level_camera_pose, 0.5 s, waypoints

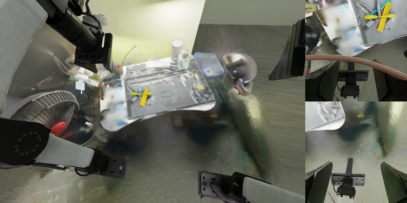R 319 254 180, 6 87 48, 99 0 -12, 87. L -201 323 294, 7 96 28, 99 -4 -11, 60. Camera 564, -7 90 44, 100 8 0
R580564295506587548599500488087 L450581323507596528599496489060

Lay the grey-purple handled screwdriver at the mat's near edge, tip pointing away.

L462601331502600505600498503040
